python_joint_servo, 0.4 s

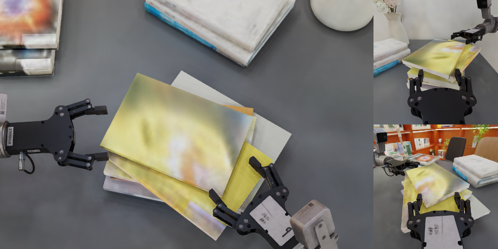R joints -24 24 -14 -121 12 6 40, 308 8 127, 45 89 -10, 89 -46 -2, 70. L joints -9 87 67 -100 -67 -54 -38, 297 231 114, 48 -88 -3, -88 -48 0, 68. Camera 120 3 801, 33 15 -93, 41 -91 0
right.servo_j([-0.413, 0.416, -0.251, -2.119, 0.209, 0.111, 0.693])
right.gripper.move(0.070)
left.servo_j([-0.150, 1.515, 1.162, -1.738, -1.175, -0.940, -0.670])
left.gripper.move(0.068)

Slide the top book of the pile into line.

right.servo_j([-0.417, 0.404, -0.275, -2.110, 0.184, 0.089, 0.679])
left.servo_j([-0.154, 1.507, 1.159, -1.742, -1.162, -0.930, -0.659])
left.gripper.move(0.069)
